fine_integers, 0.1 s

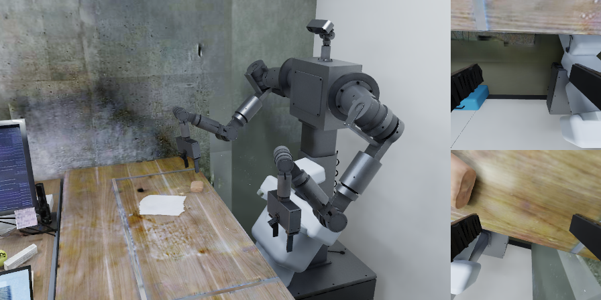R 519 -305 68, -14 0 -99, 29 -96 -5, 96. L 411 531 96, -2 0 -100, 1 -100 0, 96. Camera 1023 1617 893, -32 -88 -34, -94 34 0
51897,-30528,6829,-30743,-4645,2113,9600,41150,53061,9593,-31366,-234,301,9600

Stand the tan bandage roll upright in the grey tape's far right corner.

52645,-24234,6966,-30026,-9489,2632,9600,41150,53061,9593,-31366,-234,301,9600
